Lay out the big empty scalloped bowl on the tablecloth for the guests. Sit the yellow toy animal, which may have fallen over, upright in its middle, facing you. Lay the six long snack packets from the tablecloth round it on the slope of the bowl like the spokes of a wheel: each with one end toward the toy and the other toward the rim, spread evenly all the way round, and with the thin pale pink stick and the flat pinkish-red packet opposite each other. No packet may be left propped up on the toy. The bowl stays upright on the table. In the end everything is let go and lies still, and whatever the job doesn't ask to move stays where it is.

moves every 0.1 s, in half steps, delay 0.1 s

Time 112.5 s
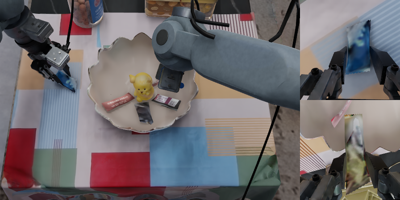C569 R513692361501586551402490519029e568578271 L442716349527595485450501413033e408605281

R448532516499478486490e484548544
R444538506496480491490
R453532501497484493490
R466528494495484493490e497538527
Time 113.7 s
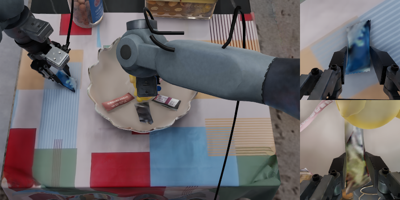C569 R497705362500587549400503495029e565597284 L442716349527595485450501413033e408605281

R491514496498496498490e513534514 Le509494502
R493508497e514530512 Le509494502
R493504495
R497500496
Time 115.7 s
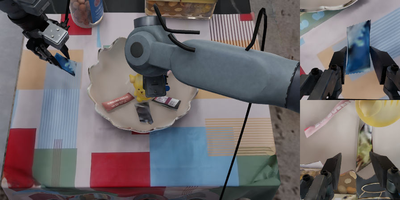C569 R503698358500588547400503493043e576599283 L446693352524596488452501412033e412595277

R562464470 L534468496511502526490
R552476472500498502500e565502467 L524486496508502523490
R558482473e569510465 L530490498510502522490
R558486471 L530492498511500524490
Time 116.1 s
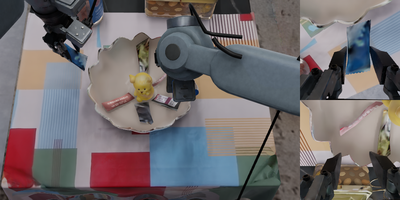C569 R515691353498588548400502493043e590597274 L453686352506600497451500413033e422583273

R554486472498498502500 L532494496510502521490
R558488473 L530500498510502521490
R562490472 L531504500511500524490
R556494473 L535506500510500522490e532502506
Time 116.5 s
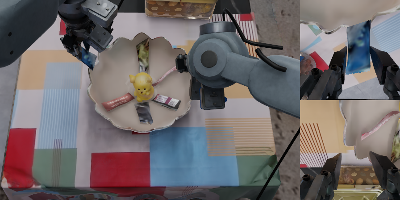C569 R527688347497588547400500493043e603598266 L460685352490599505451499413033e433579272

R556494473500498502500e560528452 L539516501510502521490e523514516
R562494470e565534447 L557532497510502519490
R558494473499500504500 L556536496508502519490
R552494474 L546546493503502506490e511536528
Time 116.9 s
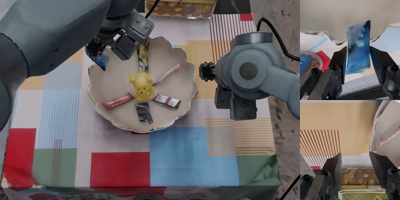C569 R540687342495588547400499492043e615603255 L468688353475596513451499413033e441580274

R556494475 L538558495499500494490e473550538
R558496471 L542570486494500489490
R534498484 L529544491495500495490
R537498483500500502500 L517534493494500489490e464540523
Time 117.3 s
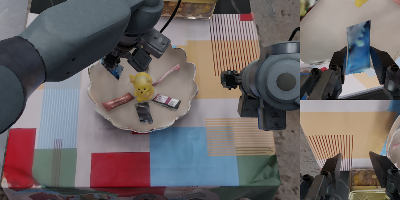C569 R551686337494588546400498492043e624608245 L476699352476596513451499413033e441588280

R553496478 L517538495492500479490e442548525
R555498477 L518546488488498478490
R532498484 L515528493492500487490
R526498487500500502500 L510516498497500493490
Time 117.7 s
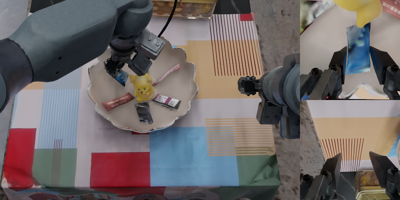C569 R560685333493588546400497492043e629613236 L479706350486599507450499413033e434594283

R528498489 L506512499e477524508
R527500491 L503514495e478526510
R521500490 L509514492
R517500493 L505510495497500496490
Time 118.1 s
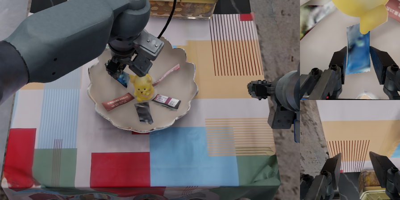C569 R565685330493588547400496491043e632616230 L480708350489599507450500413033e431598285

R515500495 L502508498
R513500495 L502508498
R513500493e503496483 L504508497
R515500493498500500500e503496483 L504508497e485518507
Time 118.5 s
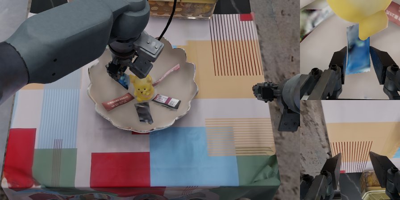C569 R568685329493588547400496491043e633618227 L480710350490599506450500413033e431599285

R511500496 L504506497e483520505
R506500501 L505506493
L502502498
hold
